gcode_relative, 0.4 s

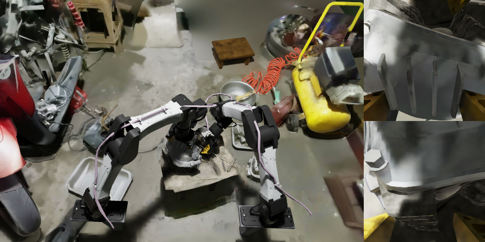R 298 -71 58, -47 63 -62, 80 60 0, 58. L 271 17 137, -4 4 -100, -41 -91 -2, 65. Camera -194 12 985, 56 0 -83, 3 -100 2

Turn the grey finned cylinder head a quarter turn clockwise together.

T1 G91 G1 X0.1 Y0.0 Z0.3 A0.0 B0.0 C0.0 S57.9
T2 G91 G1 X0.2 Y0.9 Z-1.2 A0.3 B0.0 C-0.1 S24.3
